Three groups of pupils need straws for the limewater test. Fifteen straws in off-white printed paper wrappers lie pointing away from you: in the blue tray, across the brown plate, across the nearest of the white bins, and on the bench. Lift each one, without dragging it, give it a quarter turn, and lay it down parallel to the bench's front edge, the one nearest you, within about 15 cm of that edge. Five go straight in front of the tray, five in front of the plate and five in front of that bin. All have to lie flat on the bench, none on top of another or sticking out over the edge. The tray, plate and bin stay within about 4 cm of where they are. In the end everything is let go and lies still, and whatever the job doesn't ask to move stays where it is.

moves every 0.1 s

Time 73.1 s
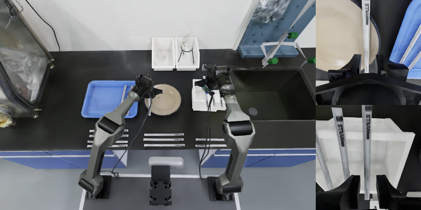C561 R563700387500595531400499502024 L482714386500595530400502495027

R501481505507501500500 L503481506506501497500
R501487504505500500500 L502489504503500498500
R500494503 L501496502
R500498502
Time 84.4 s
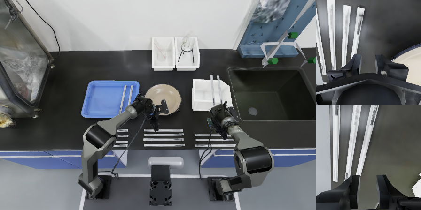C561 R576719337528596505476502597025 L494724350524597504475502597027

R495470526503486501500 L471486522500487501500
R496474524503488501500 L476487518500490501500
R497474527503487501500 L473488521500489501500
R497474530502486500500 L470488522500488502500
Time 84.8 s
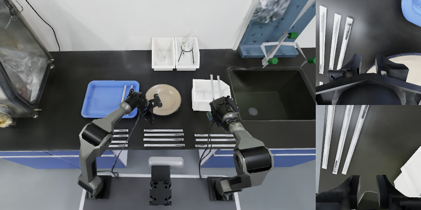C561 R575712343527596510465500594025 L487722355523597506464503593027

R497478527502488500500 L475490518500490502500
R497477529503487500500 L471491520500488502500
R498475532504486501500 L469493522499487502500
R498477528504488501500 L474494518499489501500
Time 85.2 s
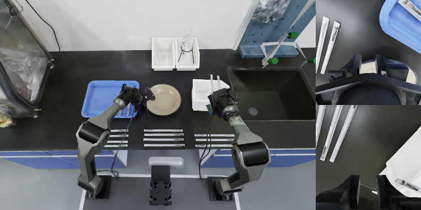C561 R575705352526596514450501587025 L477720364521597509450503586027

R498475531506487501500 L471496520499488502500
R498473536508486500500 L469496522499487502500
R498477531508488500500 L476496518499490502500
R497476533509486500500 L473496518499489502500
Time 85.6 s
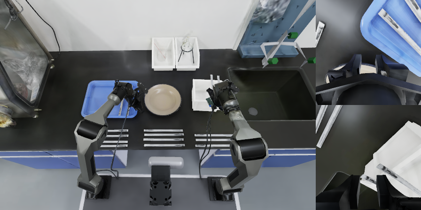C561 R575700360525595519440500580025 L469719370519597511439503579027

R497474536510484500500 L471497520499487502500
R497471541510481500500 L469497521499484502500
R497471542510481500500 L468497522499482502500
R496473541510480499500 L470497520499482502500
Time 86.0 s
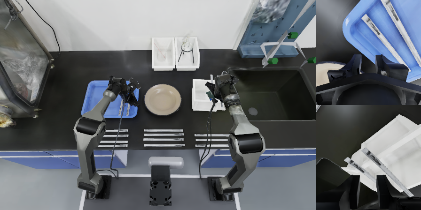C561 R575696369522594525427498569025 L460719377516598513427503568027

R496474538510480499500 L472497519499482502500
R496476537510480499500 L474497517499483502500
R496476536510481499500 L475497517499483502500
R496479535509481499500 L476497515499483502500
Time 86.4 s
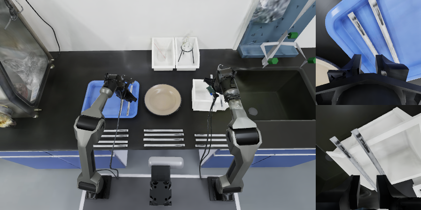C561 R574694380517594531413500550025 L451720384512598514413504550027

R496480533508480500500 L477498514499482503500
R496483530508480500500 L479498513499482503500
R496484527509481500500 L481498511499483503500
R496482522509486501500 L486497508500488502500
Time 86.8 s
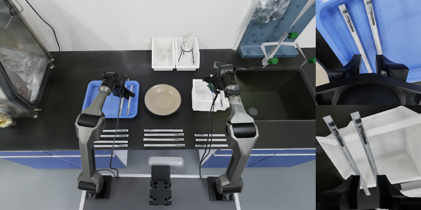C561 R574697386512594531405502531025 L446722388508599514405503532027

R496482520510488501500 L488497506500489502500
R496481518510489502500 L489497506500490502500
R496482517510488502500 L489497506500490503500
R496479517511491502500 L490496504501492503500
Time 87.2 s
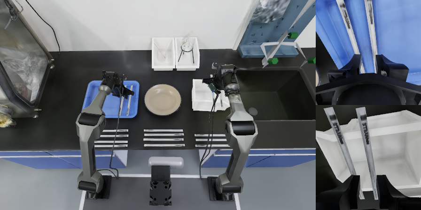C561 R575700387509595529402503522025 L444724390507599514403503522027

R495479517510491502500 L491497503501492503500
R495479517510490502500 L492498503501491503500
R495480516509488503500 L492500504501490503500
R496480513509490503500 L493498504501492503500
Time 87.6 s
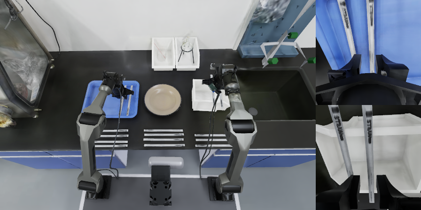C561 R574702388506596528401503510025 L442726390504599513401502511027

R496477512510494503500 L494495504502495502500
R495474512511497503500 L495492504502498502500
R495474512511499503500 L496491504503500503500
R495474511511499503500 L496491504503500503500
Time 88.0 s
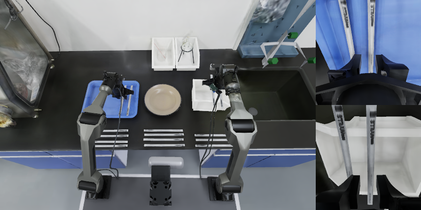C561 R575703388505596527400503507025 L442726390503599513400502508027

R495473511511499503500 L496491503502500502500
R496475511511499503500 L497492503
R498479509509500502500 L498493502
R499487506506500501500 L498496500
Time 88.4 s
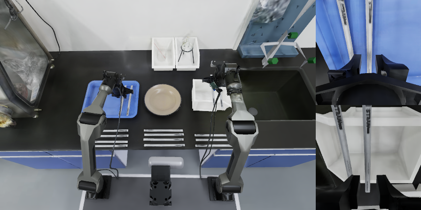C561 R574698391502594534400500506025 L442725391502599514400501508027

R500495503 L499497499
R500499502 L500497499
L500498499
hold
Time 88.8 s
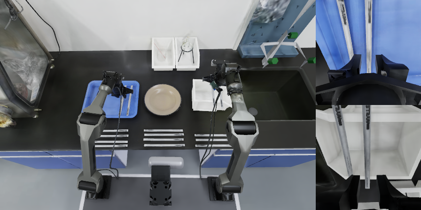C561 R574696391502593537400500506025 L441724391502599514400500508027

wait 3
R500511500497500500500 L500508500
R500522499495500500500 L500516500499500501500
R500529500494500500500 L500521501498500501500
R500535499493500500500 L500525502
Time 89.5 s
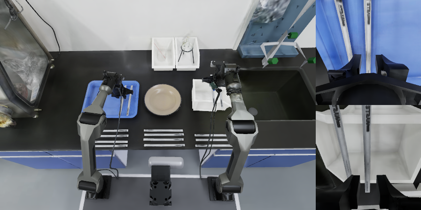C561 R574700392502594534400500506025 L441727391501599513400500508027

R500535499492500500500 L500528501497499500500
R500533498493500500500 L500527501
R500529498494500500500 L500525501498500500500
R500525498496500500500 L500523501
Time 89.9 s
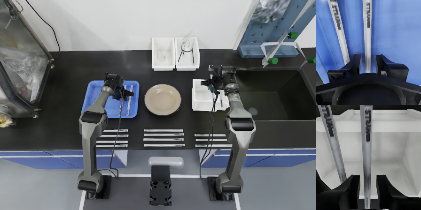C561 R574708392502595530400500506025 L441733391501599511400500508027

R500521498496500500475 L501520500498500500473
R500518497497500500475 L501518500499500500473
R500514497497500500490 L501514500499500500487
R499512496497500500495 L500512500499500500494
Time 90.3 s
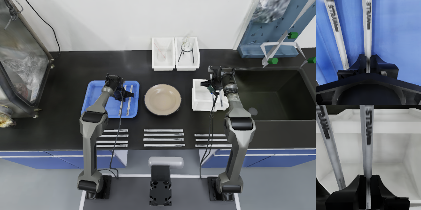C561 R574710393502595530400500506005 L441735391501599511400500508006

R500500495497500500500 L500496499500500500494
R500488494 L500480499500500500494
R500479494499500500496 L500467499503500499494
R500473494501500500496 L500457499506500499494
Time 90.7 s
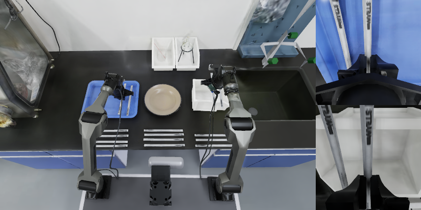C561 R574706393502595531400500506005 L441729391501599513400500508006

R500481494 L501469499505500499494
R500490494 L501487499
R500497495 L501500498
R500500495 L500504498
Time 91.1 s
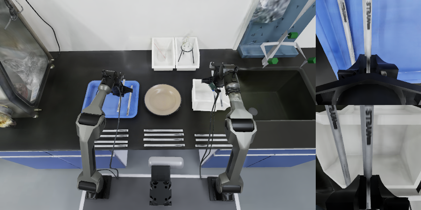C561 R574703393502594533400500506005 L441722391501599517400500508006

R500500495 L501504498
R500500495 L501504499
R500500496 L501504499
R500500497 L500504499
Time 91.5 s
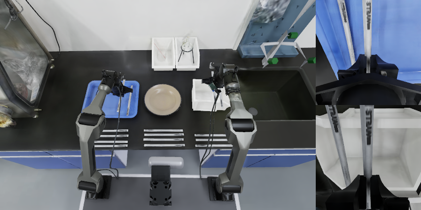C561 R574703392502595531400500506005 L441722391501599516400500508006

L500504499
L500503499
L501502500
hold
hold
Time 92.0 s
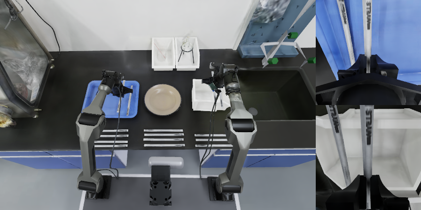C561 R574703391502595531400500506004 L441723391501599516400500508006

hold
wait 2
R500497491500507500496 L497500492501506501494
R501493483500514501496 L494500483501513502494
R501492471500518501496 L492499478502518502494
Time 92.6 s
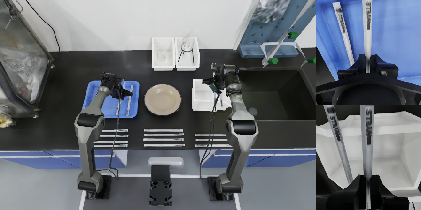C561 R574701387503595530401499515004 L440724387502599514401499516006

R502493464500519500496 L491495479503520502494
R501498474500514499496 L493494488503514501494
R501500475501514499496 L494495487503514502494
R501502470500515499496 L493496484502516502495
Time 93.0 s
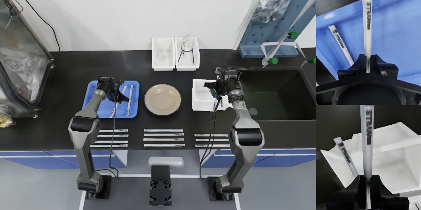C561 R574698376508596528406498533004 L438723380503599515406498533006

R502504477500512499496 L495498487502513501494
R502505475500513498496 L494498486502513501494
R502508470500515498496 L493498483502515502494
R503509477499512498496 L495499487502512501494
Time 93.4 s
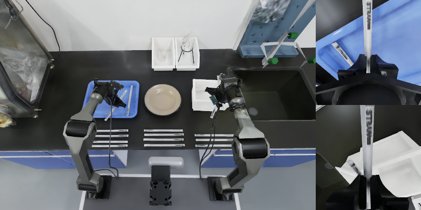C561 R574697365512596527412498548004 L436722374504599515412496548006

R503512476499512498496 L495499486502513501494
R503515471499514498496 L494500483501515501494
R503515477499512498496 L495501486501512501494
R504521477498513498496 L494501485501513502494
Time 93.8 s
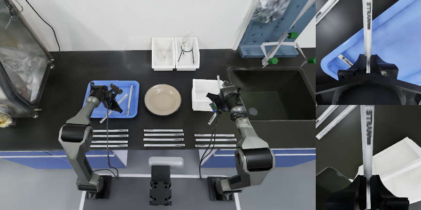C561 R574698355515596525421497561004 L434722369505599515421495561006

R504527476498514498496 L494501483501515502494
R504526481498511497496 L495502487501512501494
R504530484497513497496 L495502485501514501494
R504535485497515497496 L494503482501515501494
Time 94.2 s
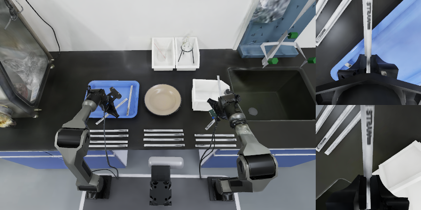C561 R574703348518596522431496573004 L431721363506599516431493572006

R504542485497518497496 L492504477500519502494
R504544487497518497496 L492505476500520502494
R504543491497518497496 L492507476500520502494
R504543493496518497496 L492508476500520502495
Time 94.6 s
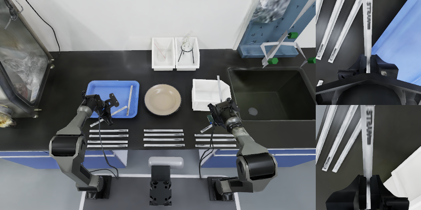C561 R574713343521596518450495586004 L428721355507599515449490585006

R505543494495519497496 L492511477500520502495
R505543494494519497496 L493514477499520501494
R505540494494518497496 L496520484499520501494
R505539494494518497496 L498525490499520501495
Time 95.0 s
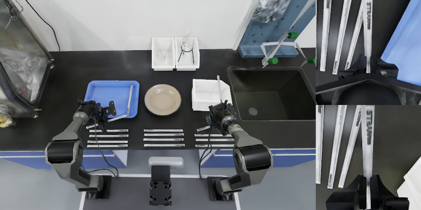C561 R574722343523596513471494596004 L426723348508599515470488595006

R505537494493518497496 L500527496499520502494
R505535493493517497496 L501527498499518501494
R505528493493511496496 L502523498498513501494
R505524493494510496496 L502521497497511500494
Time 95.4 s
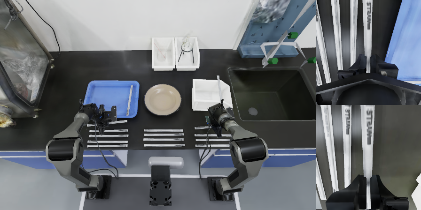C561 R574728343524597507490495599004 L426728348509598515489486598006

R505523493493509496496 L502521497497510500495
R505523494493509496496 L502521497496510500494
R505519494493506496496 L501519496496507500494
R505518494494502496496 L501518496496503499494
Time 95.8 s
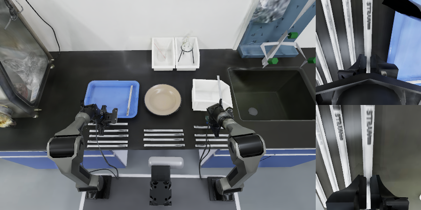C561 R574731343524597504500495600004 L426731348509598515500485599006

R504519494494500496496 L501518496496501499494
R504521493494499496496 L502520496496500499494
R505520492493498496496 L502518495496500499494
R505518491493498495496 L502515495496499499495
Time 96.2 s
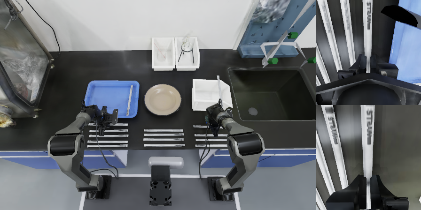C561 R574733344523597505502494600004 L425733348509598515501485599006

R506516489493498495496 L502512495496499499494
R506515489493498495496 L501512495496499498494
R506514489492498495496 L501512495496499498495
R506514489492498495496 L502512495496499499495
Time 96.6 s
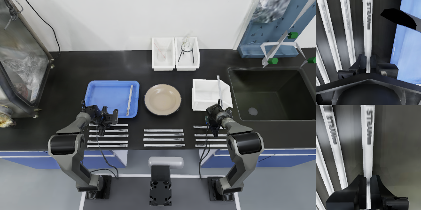C561 R574734344524597505501495600004 L426734348510599514500486599006

R505511490493498496496 L501509496497500499494
R504506491495499497496 L501505497
R503503493497500498496 L500502498
R502501496
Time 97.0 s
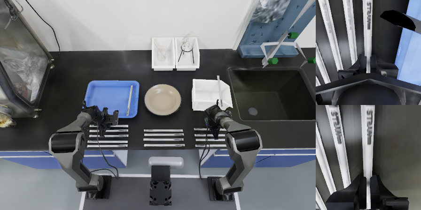C561 R575737342527596501500500600004 L426736347511599512500488599006

R501501498
hold
hold
hold
hold
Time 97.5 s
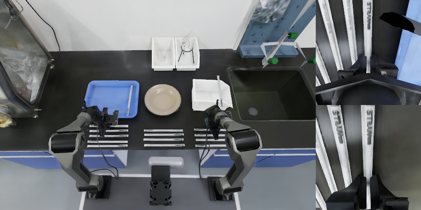C561 R575737342527596500500500600004 L426736347511599512500488599006

R500499500500500500514 L500499500500500500514
R500498500500500500510 L500499500500500500508
R500489500500497500506 L501489500500497500500
R500480500500494500500 L501480500500493499500
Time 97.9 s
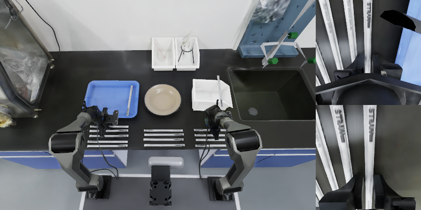C561 R576736341528596499499502600014 L426735347511599512498488599014

R500465502501487500500 L503471505500487498500
R499453505502482500500 L505466510500483498500
R499450512502480501514 L508469516500481498514
R499452517502480501514 L512473519500481498514
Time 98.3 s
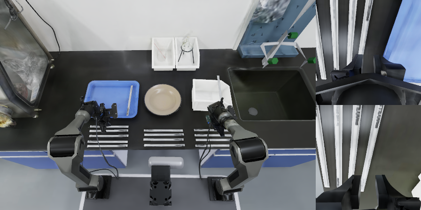C561 R576723342529596504480502598025 L427727351511598514479489597023

R499465515502485501506 L511481515500486499507
R501467519502486501500 L512485516500486499500
R503466524502485501500 L513488519499485498500
R503470523502487501500 L511490517499488499500
